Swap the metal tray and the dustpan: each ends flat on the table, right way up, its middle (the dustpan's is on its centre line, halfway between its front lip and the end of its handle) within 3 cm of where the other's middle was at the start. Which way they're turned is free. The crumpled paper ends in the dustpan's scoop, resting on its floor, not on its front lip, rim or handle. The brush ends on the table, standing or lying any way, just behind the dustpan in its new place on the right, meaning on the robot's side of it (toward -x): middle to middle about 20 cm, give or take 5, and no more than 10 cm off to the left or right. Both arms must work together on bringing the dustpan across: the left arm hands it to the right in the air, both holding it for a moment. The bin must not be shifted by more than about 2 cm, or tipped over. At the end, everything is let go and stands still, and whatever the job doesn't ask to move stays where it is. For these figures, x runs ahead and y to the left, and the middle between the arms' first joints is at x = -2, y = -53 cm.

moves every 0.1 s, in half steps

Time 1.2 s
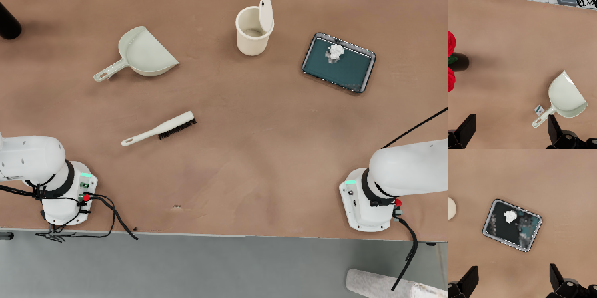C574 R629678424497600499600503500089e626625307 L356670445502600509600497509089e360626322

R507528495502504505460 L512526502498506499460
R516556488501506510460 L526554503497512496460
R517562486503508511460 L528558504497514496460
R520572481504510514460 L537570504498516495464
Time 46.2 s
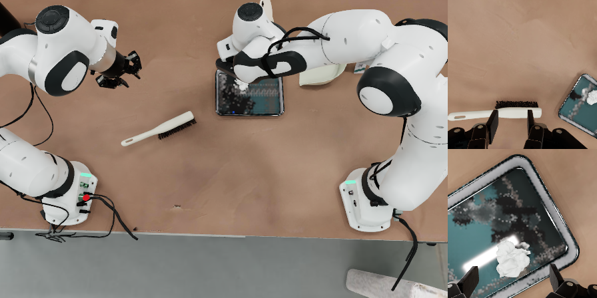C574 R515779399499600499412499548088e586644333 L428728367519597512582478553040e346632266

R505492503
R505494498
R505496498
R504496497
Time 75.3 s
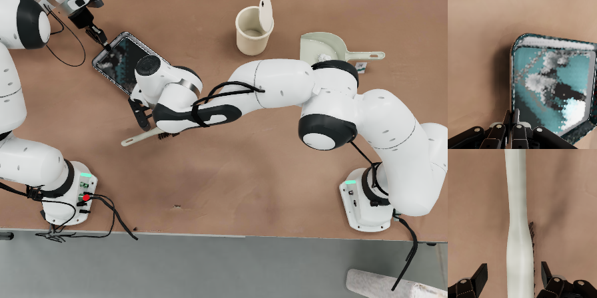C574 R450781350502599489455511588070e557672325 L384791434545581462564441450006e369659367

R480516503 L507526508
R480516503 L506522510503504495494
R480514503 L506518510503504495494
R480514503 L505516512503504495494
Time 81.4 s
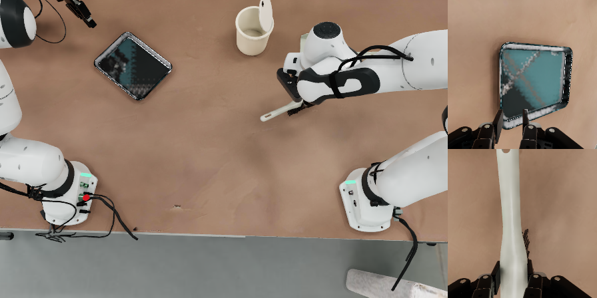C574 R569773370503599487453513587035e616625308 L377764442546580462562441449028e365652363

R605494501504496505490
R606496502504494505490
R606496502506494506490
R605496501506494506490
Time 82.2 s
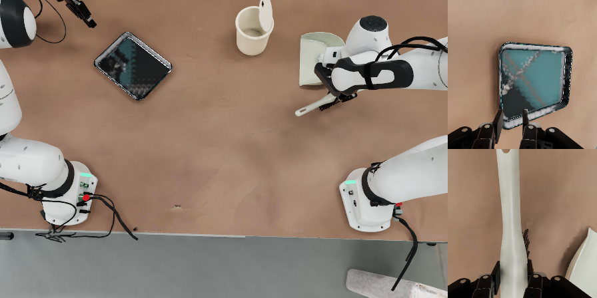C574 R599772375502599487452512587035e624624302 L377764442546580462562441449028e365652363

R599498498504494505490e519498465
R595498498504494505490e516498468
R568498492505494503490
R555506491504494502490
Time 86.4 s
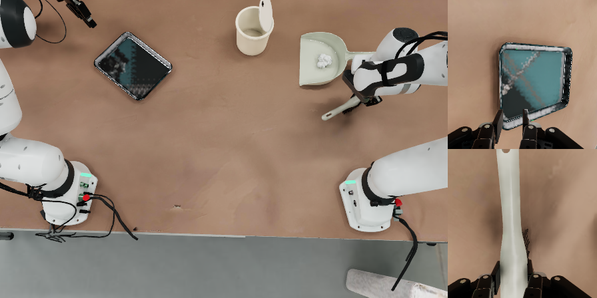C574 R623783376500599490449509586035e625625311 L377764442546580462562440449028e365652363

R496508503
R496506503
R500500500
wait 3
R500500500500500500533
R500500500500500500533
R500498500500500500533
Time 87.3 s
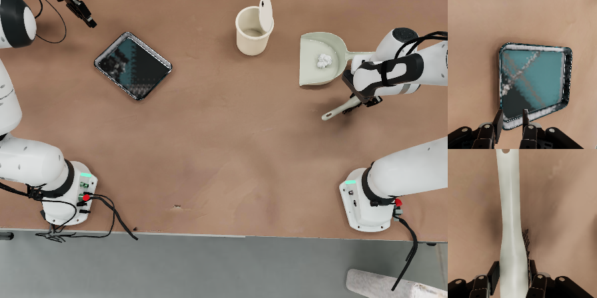C574 R623783376500599490449509585047e625625311 L377764442546580462562440449028e365652363

R502498501500500500525
R503462504500500500516
R503428506500500500507
R502386505
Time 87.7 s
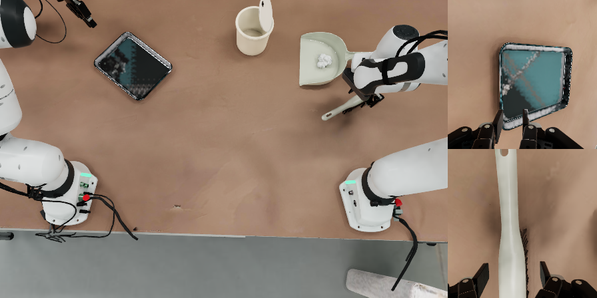C574 R622780377500599489449509585067e626625308 L377764442546580462562440449028e365653363

R504352502
R505338496
R509336489
R511382483504504497500
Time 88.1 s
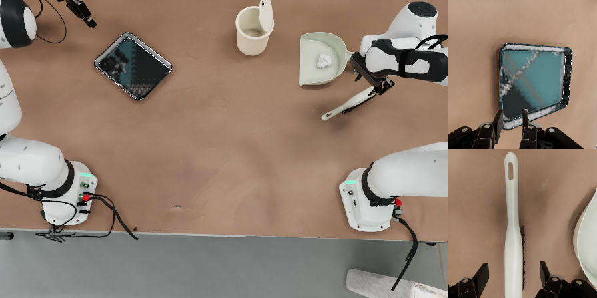C574 R621760380498599489447508584067e630624291 L377764442546580462562440449028e365653363

R514428483503504495500
R517468482501504494500
R517488482499504493500
R517496482498506492500
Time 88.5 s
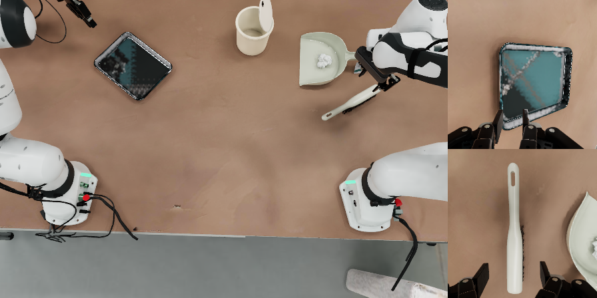C574 R621754379498600491447507585067e632625283 L377764442546580462562440449028e365653363

R517496482498506492500
R514496487498504495500
R509494491
R506494494
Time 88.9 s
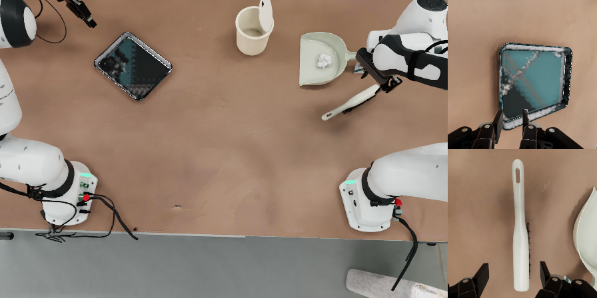C574 R623754378500599489449509586067e631625283 L377764442546580462562440449028e365653363

R502496496
hold
hold
hold
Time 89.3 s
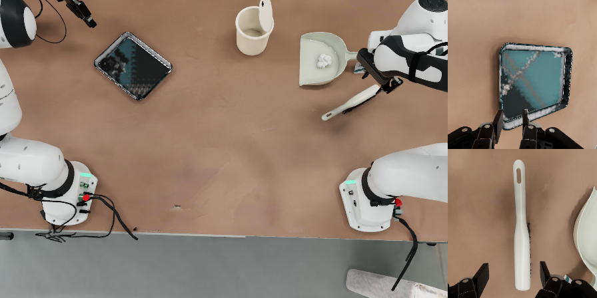C574 R623753377500599490449509586067e632625281 L377764442546580462562440449028e365653363

hold
hold
hold
hold
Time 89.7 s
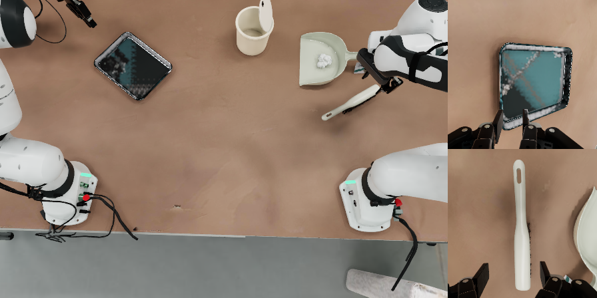C574 R623753377500599490449509586067e632625281 L377764442546580462562440449028e365653363

hold
hold
hold
hold
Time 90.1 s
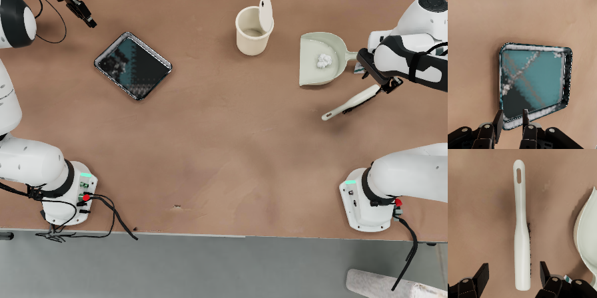C574 R623753377500599490449509586067e632625281 L377764442546580462562440449028e365653363

hold
hold
hold
hold
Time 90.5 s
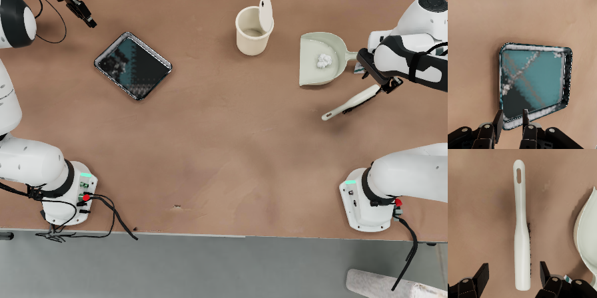C574 R623753377500599490449509586067e632625281 L377764442546580462562440449028e365653363

done
